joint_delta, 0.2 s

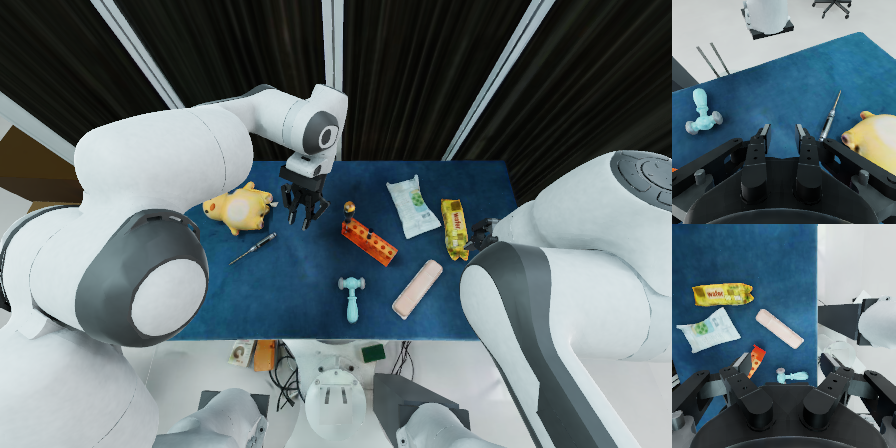R joints 0 -41 1 -153 1 113 46, 333 -246 314, 1 0 -100, -100 1 -1, 85. L joints 7 37 -29 -93 16 85 129, 488 120 150, -59 24 -77, 37 93 0, 31. Camera 193 5 829, 39 2 -92, 6 -100 0

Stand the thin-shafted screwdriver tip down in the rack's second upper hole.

L477562517563564450563499
